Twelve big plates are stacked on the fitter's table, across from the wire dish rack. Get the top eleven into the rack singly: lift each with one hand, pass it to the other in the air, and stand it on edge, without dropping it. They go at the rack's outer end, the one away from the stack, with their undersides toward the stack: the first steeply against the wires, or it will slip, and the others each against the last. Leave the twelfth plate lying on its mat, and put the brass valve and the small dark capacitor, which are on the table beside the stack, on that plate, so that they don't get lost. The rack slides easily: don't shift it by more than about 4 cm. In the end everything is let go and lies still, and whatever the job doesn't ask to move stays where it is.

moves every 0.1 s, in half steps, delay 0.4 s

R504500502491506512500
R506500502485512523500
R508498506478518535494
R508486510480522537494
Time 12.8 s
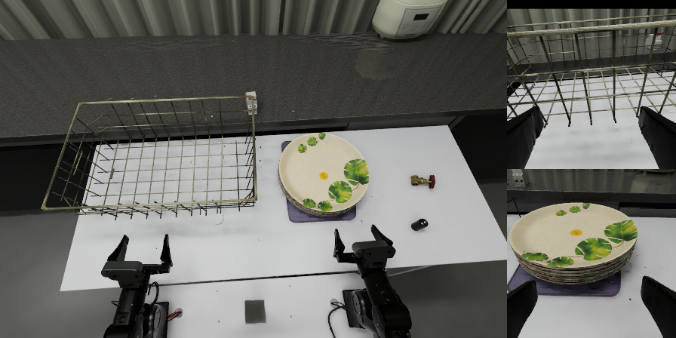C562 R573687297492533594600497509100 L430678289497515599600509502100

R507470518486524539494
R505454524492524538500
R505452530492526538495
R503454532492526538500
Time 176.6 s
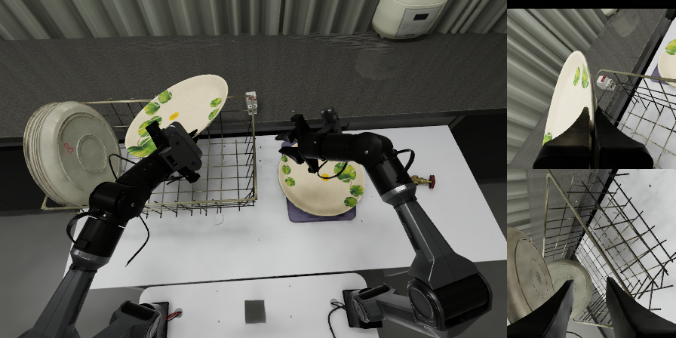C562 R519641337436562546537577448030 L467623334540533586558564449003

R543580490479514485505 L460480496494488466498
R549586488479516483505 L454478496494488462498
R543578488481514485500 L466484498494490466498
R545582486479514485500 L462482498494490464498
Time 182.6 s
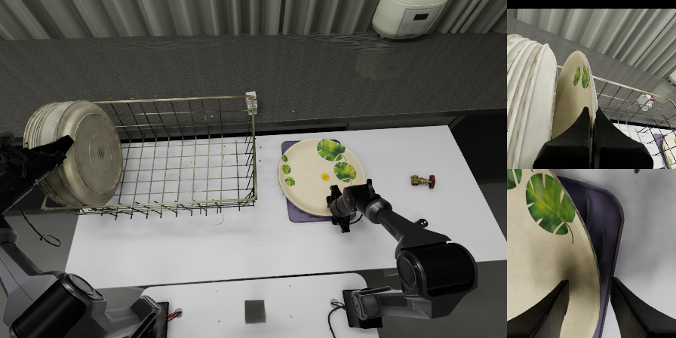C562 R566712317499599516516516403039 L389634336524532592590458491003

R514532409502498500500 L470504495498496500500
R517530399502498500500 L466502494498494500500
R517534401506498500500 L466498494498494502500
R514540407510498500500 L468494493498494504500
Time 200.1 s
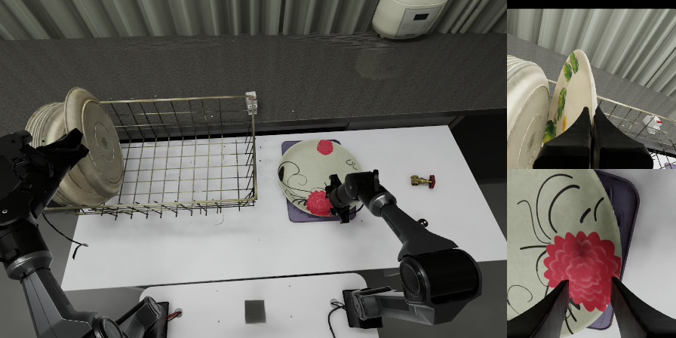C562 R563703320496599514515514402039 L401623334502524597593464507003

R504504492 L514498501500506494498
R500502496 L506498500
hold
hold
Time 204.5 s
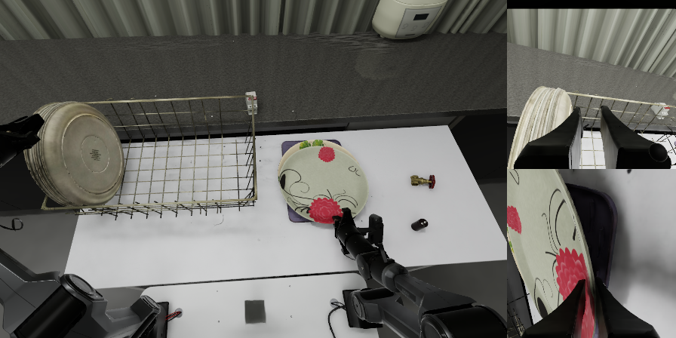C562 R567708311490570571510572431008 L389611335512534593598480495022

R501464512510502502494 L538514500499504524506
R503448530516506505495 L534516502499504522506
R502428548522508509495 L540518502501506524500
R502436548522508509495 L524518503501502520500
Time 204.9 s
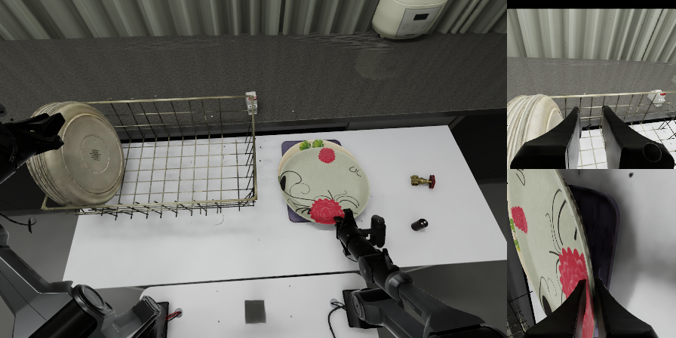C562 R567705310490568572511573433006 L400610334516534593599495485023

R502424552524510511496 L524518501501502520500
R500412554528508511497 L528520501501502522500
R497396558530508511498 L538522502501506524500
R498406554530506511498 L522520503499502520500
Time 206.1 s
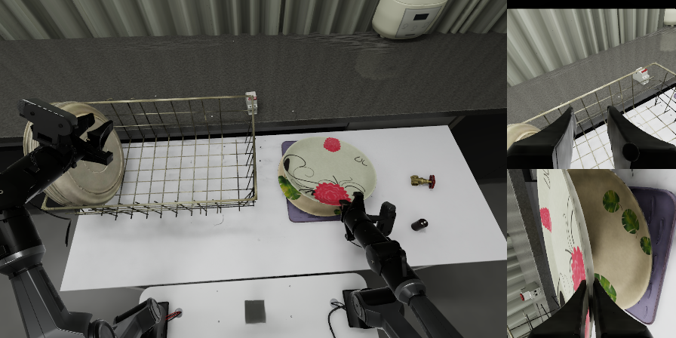C562 R567684319490560580497580440002 L425610332523535591590526466033

R475360555543496512498 L514522505503500520500
R484384545540496510498 L498520508501496514500
R476380545538492508498 L502522508503498516506
R466362548540488508498 L516524507503502522506
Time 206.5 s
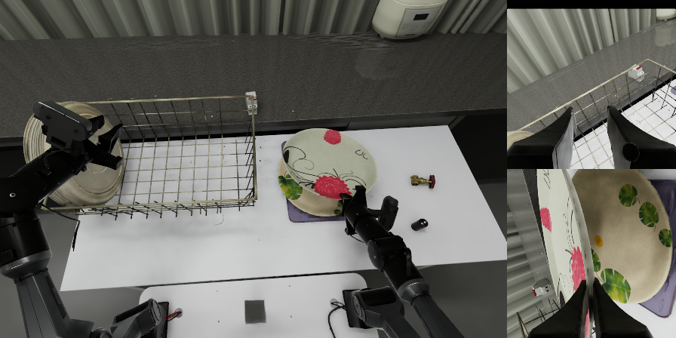C562 R565677321488557581494581442002 L431611331526536590586533462033

R472368547540490508498 L510522508503500518500
R470362549542490508498 L512522507503500520500
R480382543538494506498 L502520510503496516500
R470376547536490506498 L510522508505500520500
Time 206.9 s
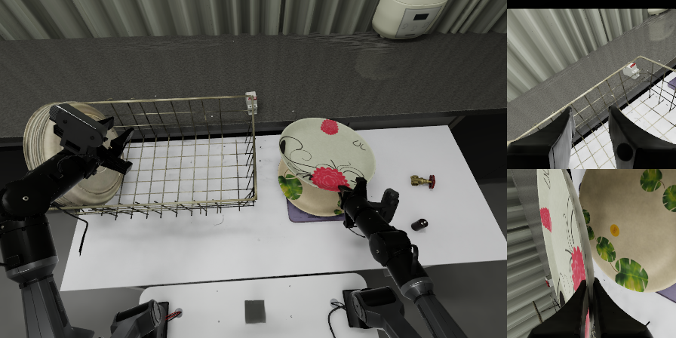C562 R561670323483555582494582444002 L436612330528536589582539458038

R460370550534488506498 L516522507507502524500
R449362554534484506498 L524524505507504526500
R466376546534490506498 L512520509507502522500
R460384546532488505498 L512520509507502522507
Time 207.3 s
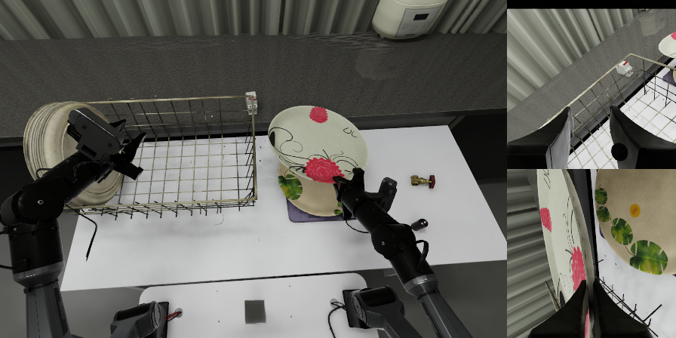C562 R556662326475551582497585447002 L441613328530537588577545455039

R450386548530486507498 L518522509509502524507
R438380551528480505498 L524524507511506527500
R456390546528488507498 L510520510509500522500
R452396546528486507498 L512518511511502523500
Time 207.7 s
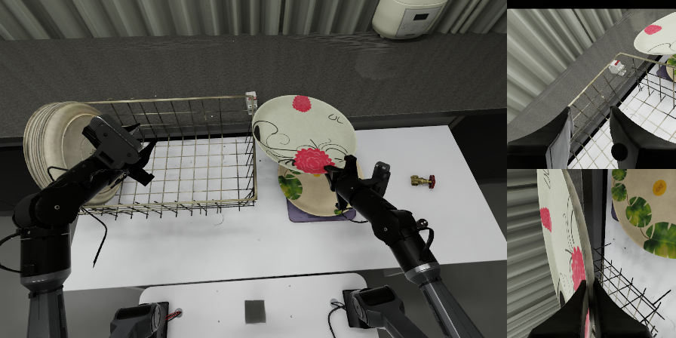C562 R548653329464549580503586449002 L447614327533538586569553450042

R442398547526484507498 L518518511513504525500
R428396549524480507498 L526520509513506527500
R450402540526488509498 L511516513511502521500
R448406540526488511498 L513516513513502521506
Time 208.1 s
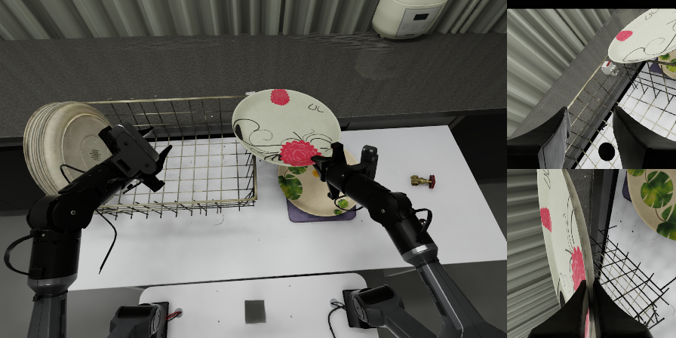C562 R538648333454550574511585449002 L454617325536539585559560447045

R436408543523484513498 L520516511515504523506
R422406546521478513498 L528518509517508527500
R414410544521476513498 L530518507517508527500
R412414542519476513498 L530518507519508527500
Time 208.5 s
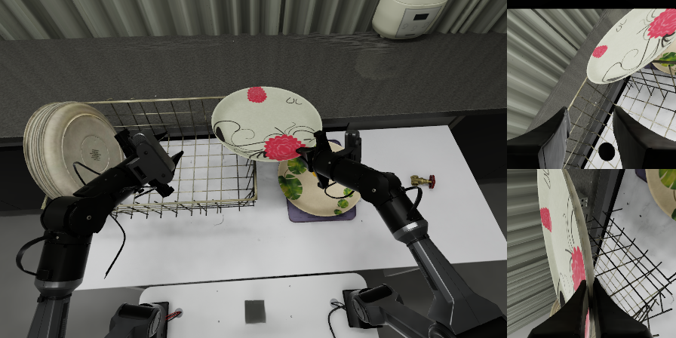C562 R529645336446552566520584450002 L460619323540540583550566444048

R416414538519478513498 L528518509519508525500
R438414531519488515498 L515510513517504521500
R447414526521490517498 L511508515517502519506
R451416524519492519498 L511506515517502517506
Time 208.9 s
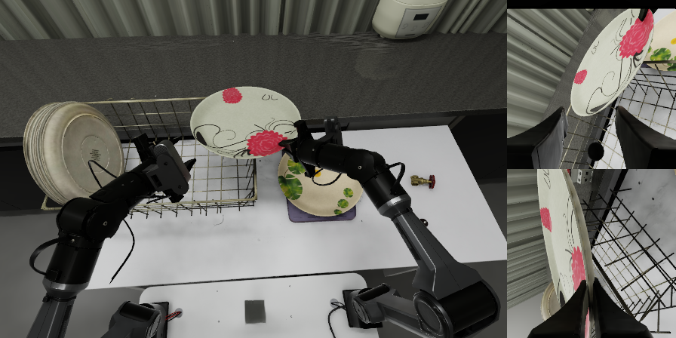C562 R515644341436555554531582452002 L468622321543542580536573442050

R453420522519492519498 L511508517517502515500
R457422518517494521498 L509506518515502515500
R461422514517496521498 L505506518515500513500
R465422512515498519498 L503506520515500513500
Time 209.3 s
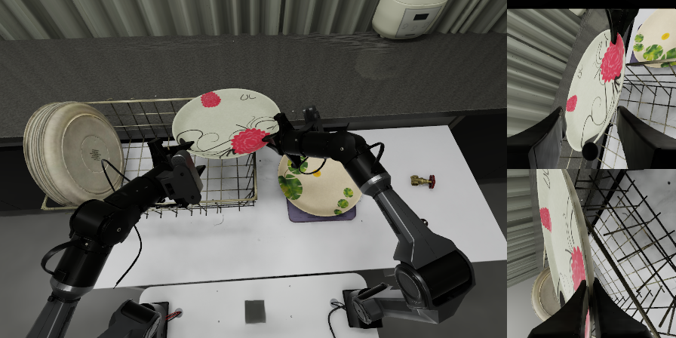C562 R507644345432557546537581454002 L472624319545543578527577442055

R469422511515498519498 L503506522515498513500
R472424509515498519498 L503504522515498513500
R474426509515498519498 L503504522515498513500
R472426509515498519498 L503506522514498511500
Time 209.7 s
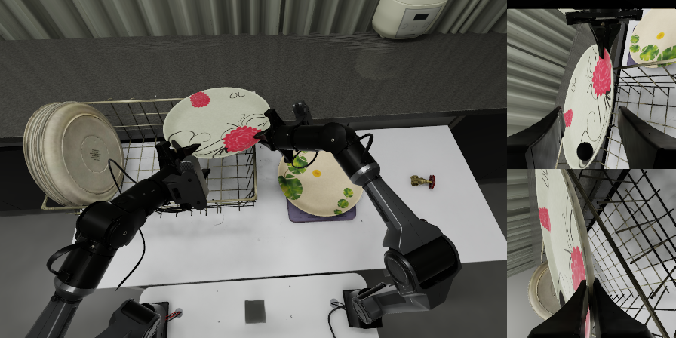C562 R502645347429557542540581456002 L474625318546543577522579443055

R476426505515500519498 L501506524514498509500
R480426503513502521498 L499504524514498509500
R486426501513504521498 L497504526514496509500
R488428501513504521498 L497504526514496509500
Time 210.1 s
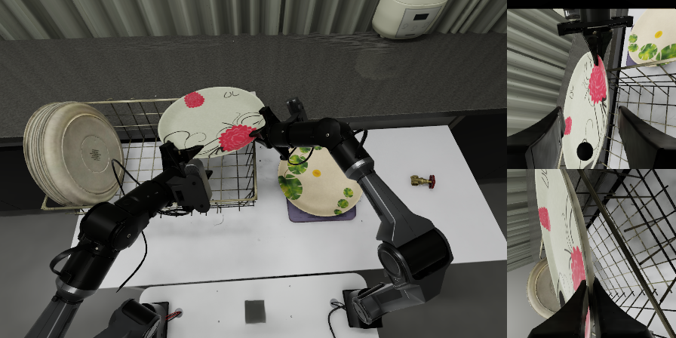C562 R499645348428558539542580457002 L476625317546543577519580443055

R488428501513504521498 L497504526514496509500
R488428501513504521498 L495504526514496509500
R490430502513504519498 L495500522512498507500
R492436504515504515498 L497496514510498504500
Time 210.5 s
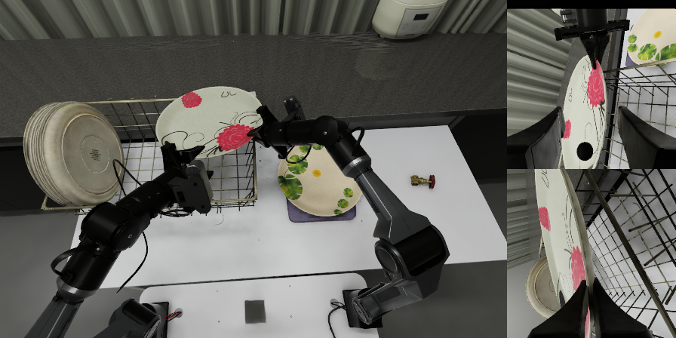C562 R498645348428558538542580458002 L476625317546543577519580444055

R498446506514504511498 L498494508506498502500
R502462504510502506498 L498496504
R502482502506502502498
R502496500
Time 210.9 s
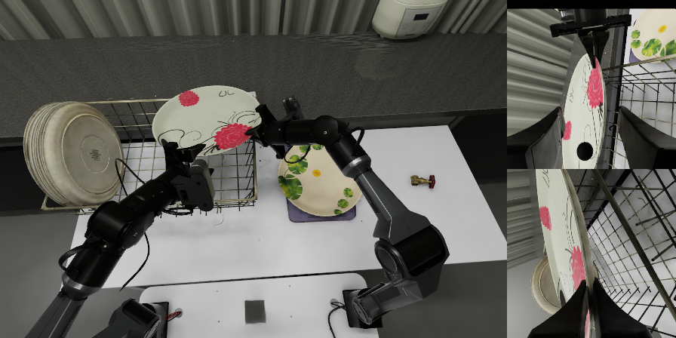C562 R497641348425554539537583458002 L476626320544542579517583447055

R502502502
R502506502
R502506500
R502506500
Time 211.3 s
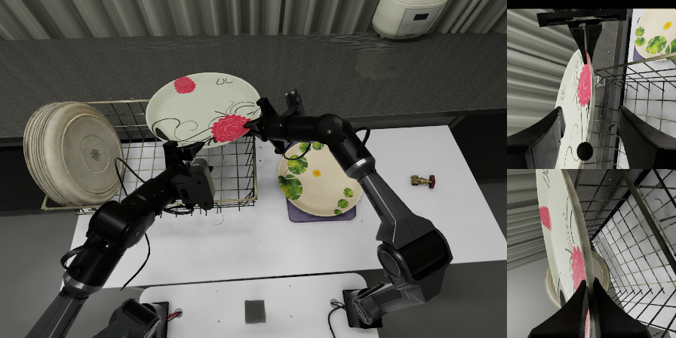C562 R496636348424549543534586462002 L475626321543541580517584448055

R502506500
R500506500
R500506500
R500504500
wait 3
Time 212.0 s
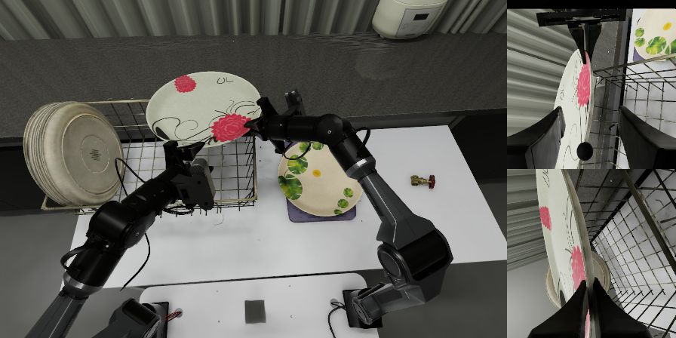C562 R496636349424549543534586462002 L476626321543541580517584448055

L511512525502500500487
L526524547502500500487
L531530562502500500493
L533530564502500500489
L533524562502500498489
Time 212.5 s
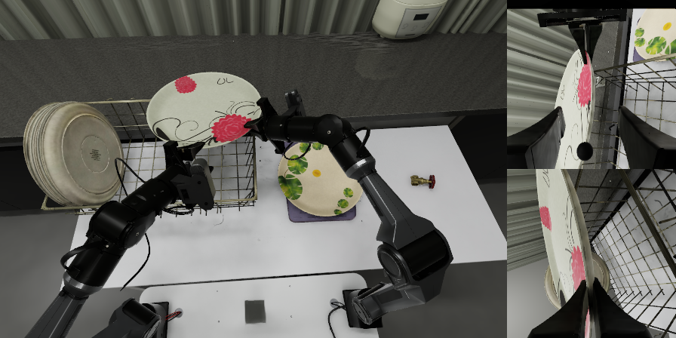C562 R497636349424549543535586462002 L476626321543541580517584448050

L524510545504500496485
L515498531504500496489
L505488512506500496485
L500480504506500496489
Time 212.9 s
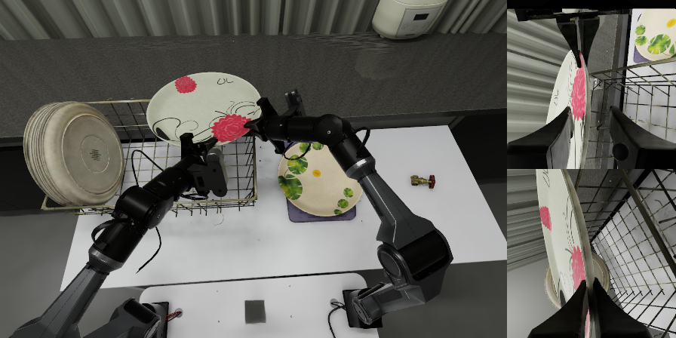C562 R497636349424549543534586462002 L482634332543543579516583447033

L498482500504500496495
L498486498
L496486496
L496486496
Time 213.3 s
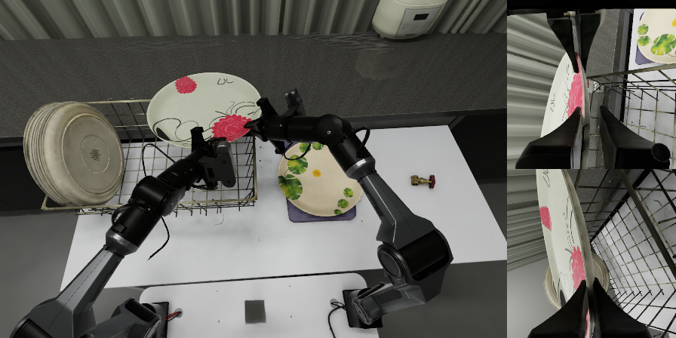C562 R497636349425550543535586462002 L484636336543542580516584447014

L496486496504500498487
L496486496504500498487
L498494494
L500496496
L500496496
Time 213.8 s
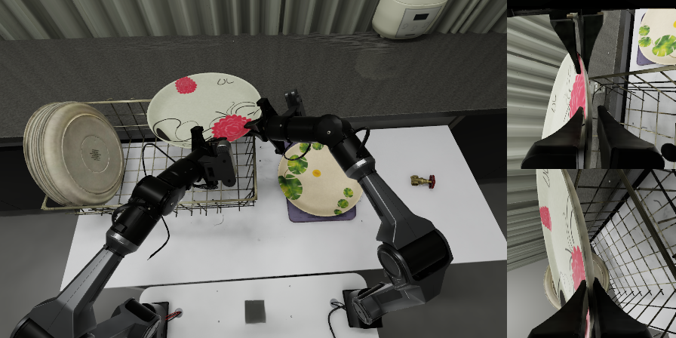C562 R496637348425550542535585462002 L484635336543541580517584448003

R502498502500500502520 L500496496
R500500502500500502520 L500498496
R500502502500500500513
R502512498 L500494500
R502512498 L500494500
R502512498 L500496500
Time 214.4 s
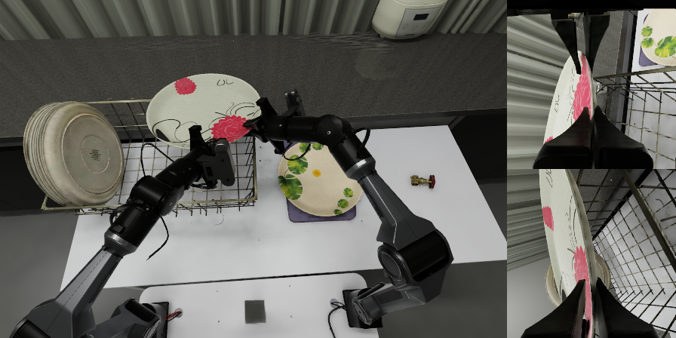C562 R496635348424548544532587462020 L484635336544541580518583448003

R502510500 L500496500
R525496485498498496505 L500496500
R547482472498498498505 L500496500
R541486474 L500496502
R546484468 L478482501497492488498
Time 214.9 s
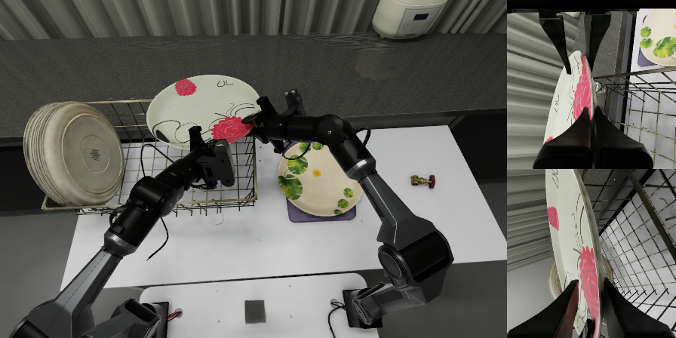C562 R496634348424548544533587462021 L484635336544541580518583448003

R550482462494496498500 L458468500493486476498
R563510473488502493507 L450462498491482470498
R571536489482508491507 L452460498493482468498
R572558503479512487500 L458462498493484470498
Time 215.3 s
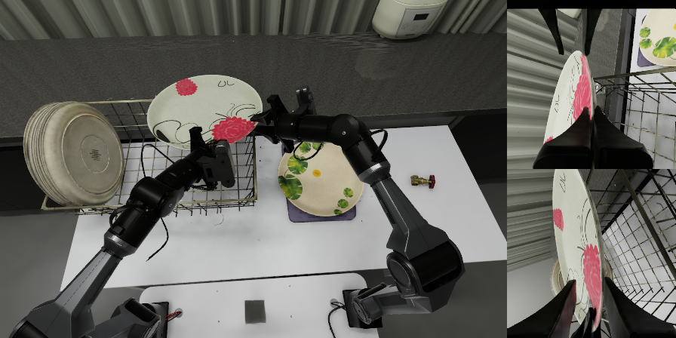C562 R503629346424546546533588465025 L484635335544541580517583447003

R550556506480508489500 L472472499495488478498
R552558506480508489500 L472474499495488476498
R560560505480510489500 L470472501493488474498
R574566507479514487500 L464466498493486470498
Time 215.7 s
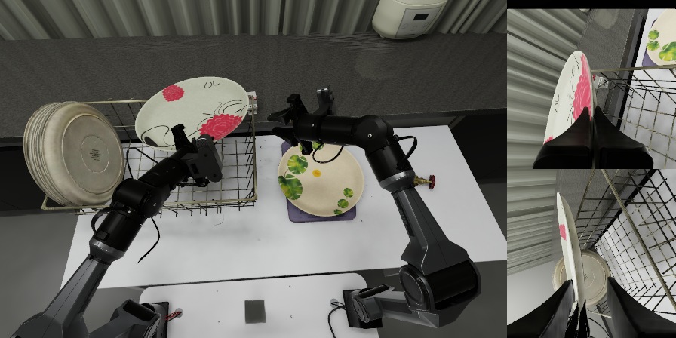C562 R515628344427549548533586461032 L476630334542539582534577446003

R552556504480510489500 L474474501495490476498
R552558502480510489507 L474470501497490474498
R560564503478512489507 L472468501495488472498
R574570503474514489500 L468466499495488470498
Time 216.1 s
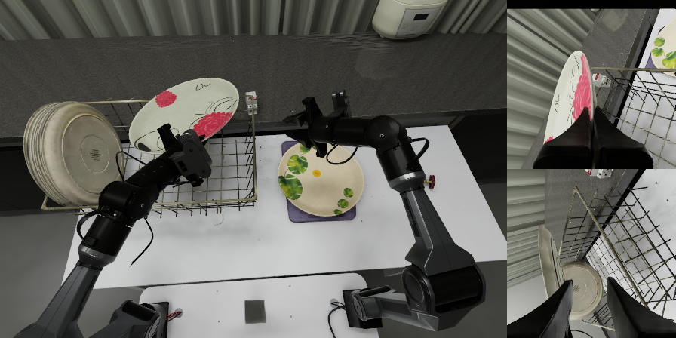C562 R525633345434556550534582454032 L471627333541538583545571446003

R552560502478510493500 L476474499495492476498
R552560500476510493500 L476472499497492474498
R560566501476512491500 L474470499495490472498
R574572501474516489500 L470466499495490468498
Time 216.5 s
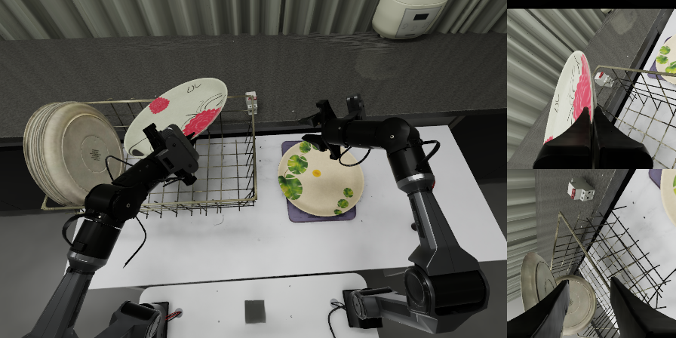C562 R535638347441561552535578448038 L466624333540535585555564447003

R554564499476512493500 L480474499497492474498
R554566497474512493507 L480472499497492474498
R560570497472514493507 L476472499495492470498
R574578499470516491500 L472470499494492466498
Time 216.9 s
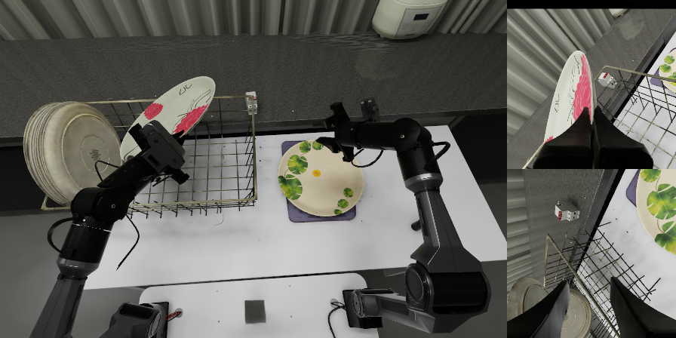C562 R546643348448566554534574442038 L461621332539533586565556449003

R554570499474512495500 L480476501495494472498
R556572497472512495500 L482474499497494472498
R562576495472514495500 L480474499495494468498
R576582496470518493500 L474472499496494464498
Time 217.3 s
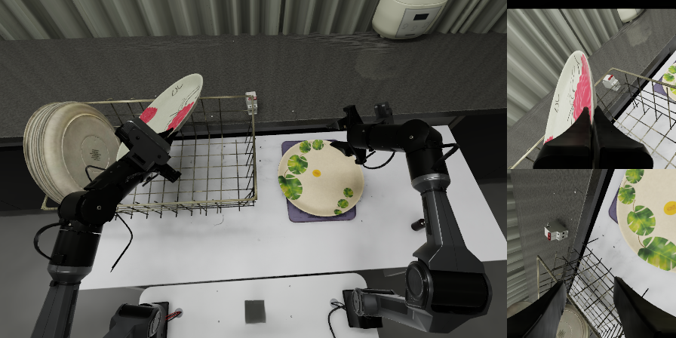C562 R556647349456571555532569436045 L456618331537530588574548453003

R554572493472512495500 L484478501495496470498
R556572491472512495507 L484476501495496470498
R563574489472514495507 L480476501496496466498
R577578490470518495500 L476474501496496462498
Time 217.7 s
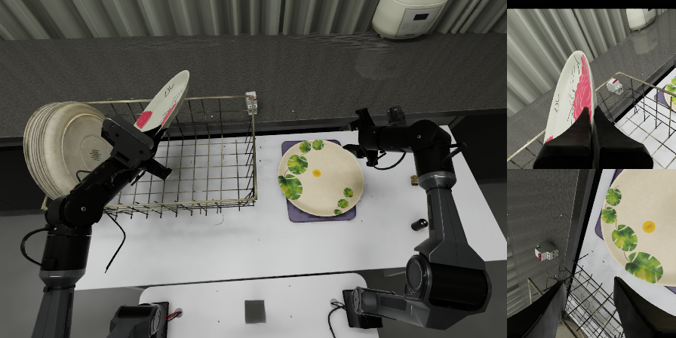C562 R566652350464576554530564429045 L451615331536526590581538456003

R557570489472514497500 L484478501497498468498
R557570487472512497500 L484480503497498468498
R563570485472514495500 L480482503498498466498
R577574486470516495500 L474482505496498462498
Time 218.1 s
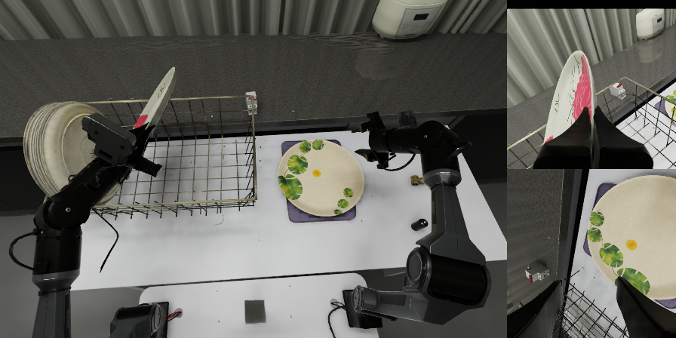C562 R576657351471580552526559424051 L446612331533523591588528461003

R557562485474512497500 L484486503495500468498
R559560485474514497507 L482490505496500466498
R565562483474514495507 L476492507496500464498
R579568482472518495500 L470494509494498458498
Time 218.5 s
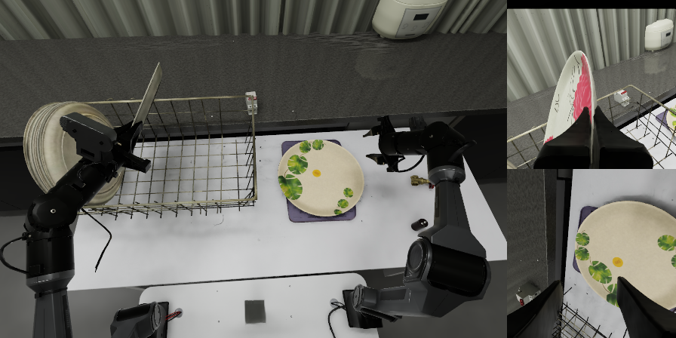C562 R587664351479585549522553418051 L440610331530519593592519466003

R559558481476512497500 L482496509496500466498
R559558481476514497500 L479506513494500464498
R565558479476514495500 L471514517492500462498
R579564480474518493500 L461518518490498457498
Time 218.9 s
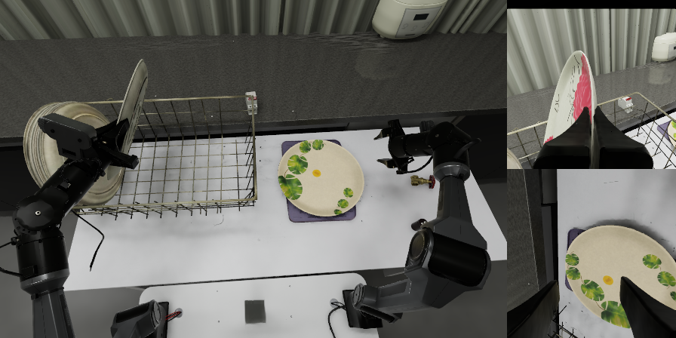C562 R597669351485588545517547413058 L434608330526516595596509472003

R561554479476514495500 L473518517492502464498
R561554479476514495507 L475524517492502462498
R567554477476514495507 L469528517492500462498
R579560476474518493500 L461532516490498457498
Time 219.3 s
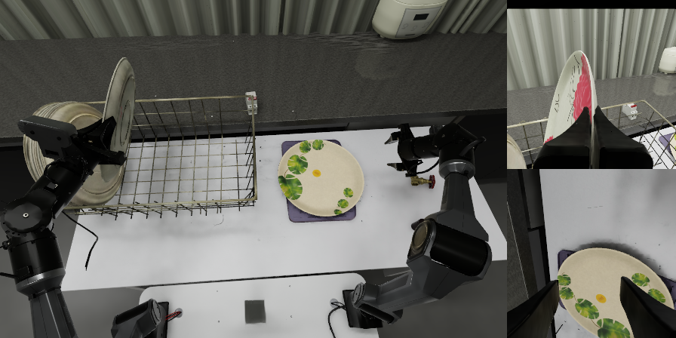C562 R607674351491591540512541410058 L427608331521514597598499479003

R561552475476514495500 L475526515492502464498
R561552473476514495500 L477530513492502462498
R567554473476516495500 L473536513490500461498
R575556469476516493500 L471540513490500457498
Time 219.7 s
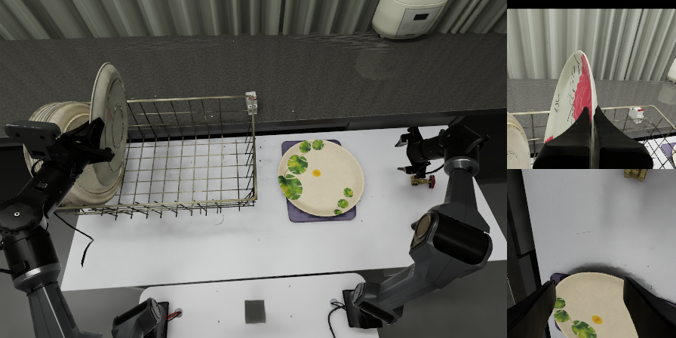C562 R617679351497593536507536407064 L419611332515515598598489487003

R560550469478514495500 L479534513492502462498
R551544470478512495507 L487532511494504466498
R545538472480512495507 L494528510495506468498
R543536472480512497500 L496526510495506468498
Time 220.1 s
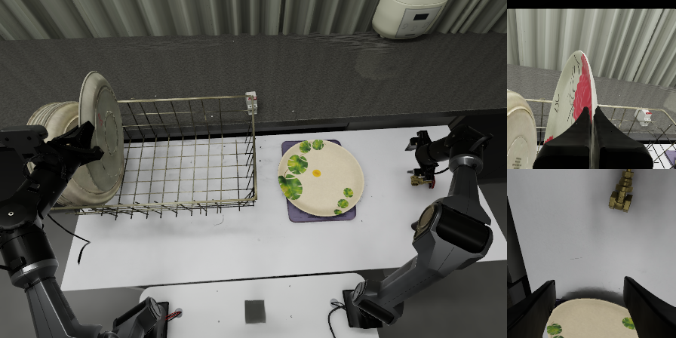C562 R628685350503595530502530405064 L411616333509519598598479495003

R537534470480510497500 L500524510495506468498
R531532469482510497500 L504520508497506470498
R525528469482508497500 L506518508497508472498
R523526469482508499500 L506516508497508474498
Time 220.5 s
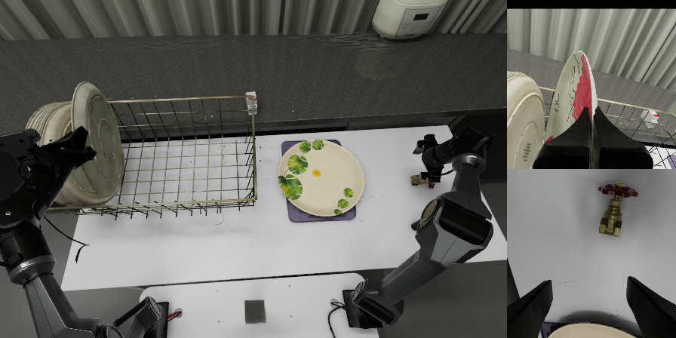C562 R635689350507596526497527404071 L406620333505522597596473501003

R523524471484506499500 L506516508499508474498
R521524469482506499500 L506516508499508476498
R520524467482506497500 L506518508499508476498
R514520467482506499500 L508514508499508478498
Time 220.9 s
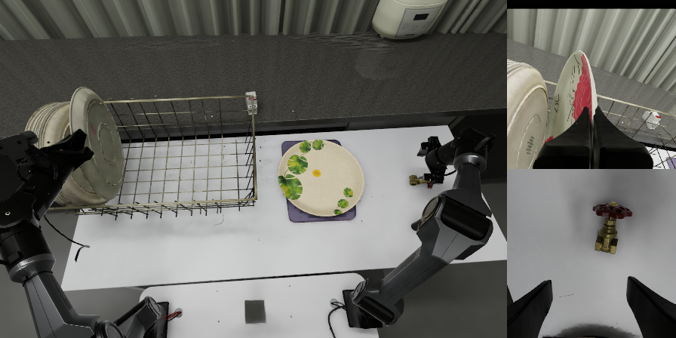C562 R639692350509597524495525403071 L403623333504524597595468504003

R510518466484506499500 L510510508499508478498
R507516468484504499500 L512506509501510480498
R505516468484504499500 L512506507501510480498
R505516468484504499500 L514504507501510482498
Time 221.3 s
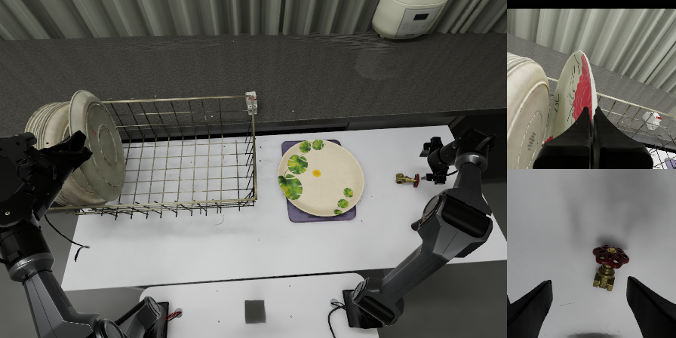C562 R641693350510597523493524403071 L402624333503525597594466506003

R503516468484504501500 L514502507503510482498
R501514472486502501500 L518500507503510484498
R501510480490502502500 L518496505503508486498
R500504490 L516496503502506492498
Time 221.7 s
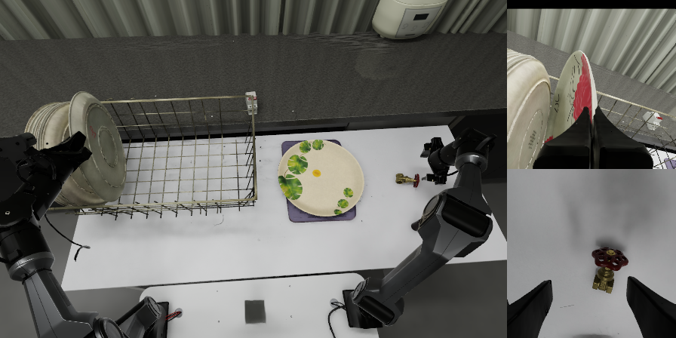C562 R642693349511597522493523403071 L402625333503526596593464507003

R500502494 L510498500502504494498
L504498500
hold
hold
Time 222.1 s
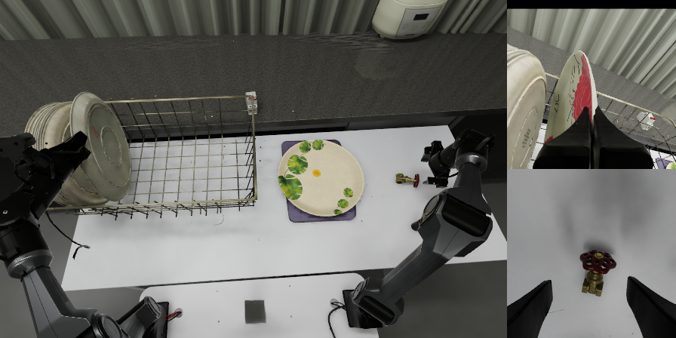C562 R642695346511598517491518402071 L403626334507525597591459504003

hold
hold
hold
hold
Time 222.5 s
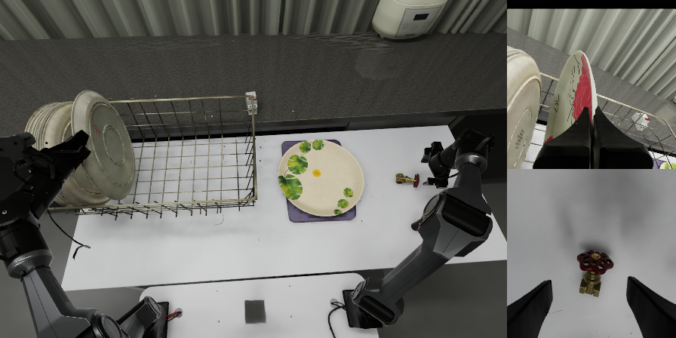C562 R642695346511598516491517402071 L403625334509524597590457503003

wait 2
R480520509496506506500 L474512501496508506498
R459540518489512512500 L448526502492516510498
R459540518489512512500 L450522502492516510498
R447546522489512512495 L456518502494520506498
R443550525489512512495 L464514502494526504498
R453540520492510510500 L478508501496524504498
R467554513490506510493 L492510498498516504498
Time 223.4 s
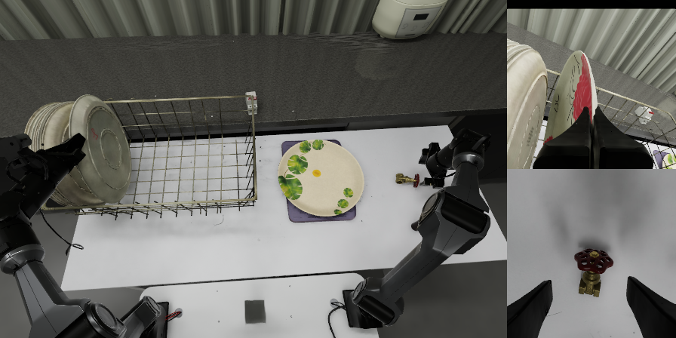C562 R639699347507599511485512402071 L396630334513529595591459500003

R482566507488502509493 L504514496500508504498
R490554504490502508500 L506514496
R488544503494500506500 L496514498500502502514
R488532503 L488516497500502502509
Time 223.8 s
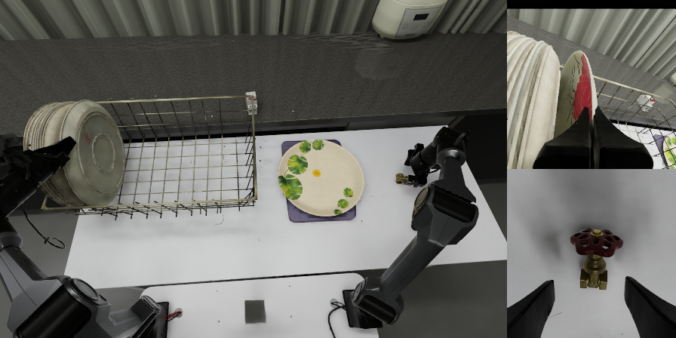C562 R633707350504600507479507402063 L391633335523532592591459492003

R490518506500500500488 L480514497498502500505
R490514504500500500488 L478512497
R488510499500500502460 L478504497498500498500
R486508497498498502460 L480498495498498498500
